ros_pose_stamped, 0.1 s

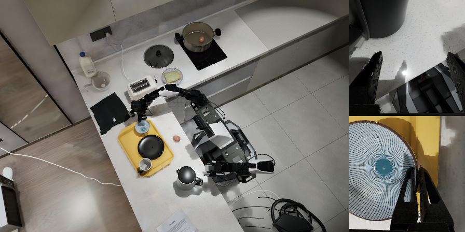R 493 -355 58, 42 18 -89, 3 -98 -19, 5. L 245 218 117, 59 -46 -66, -44 -87 21, 73. Camera 661 593 1967, -20 -40 -89, -89 45 0
right_pose: {position: {x: 0.4932, y: -0.3549, z: 0.0575}, orientation: {x: -0.972, y: 0.008, z: -0.217, w: 0.094}}
right_gripper: {position: 0.0049}
left_pose: {position: {x: 0.2445, y: 0.2177, z: 0.1171}, orientation: {x: 0.896, y: -0.167, z: 0.366, w: 0.187}}
left_gripper: {position: 0.0732}

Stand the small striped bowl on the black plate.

right_pose: {position: {x: 0.4933, y: -0.3546, z: 0.0606}, orientation: {x: -0.971, y: 0.007, z: -0.218, w: 0.095}}
right_gripper: {position: 0.0000}
left_pose: {position: {x: 0.2444, y: 0.2175, z: 0.1172}, orientation: {x: 0.896, y: -0.167, z: 0.366, w: 0.188}}
left_gripper: {position: 0.0733}
